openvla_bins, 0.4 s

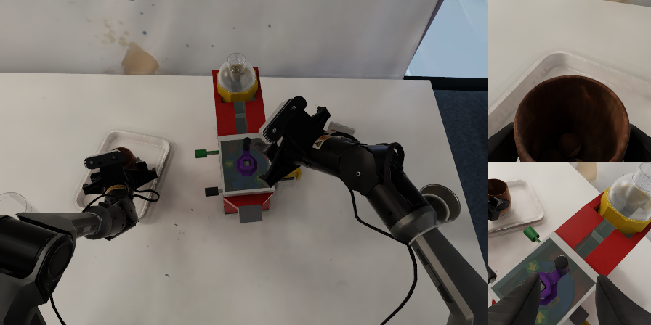R 46 -43 674, -54 -22 81, 64 -74 23, 39. L -297 10 911, -24 -45 86, 96 -23 14, 74. Camera 854, 1 -50 -86

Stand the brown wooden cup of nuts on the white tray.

128 128 128 128 128 128 103 128 128 128 128 128 128 170
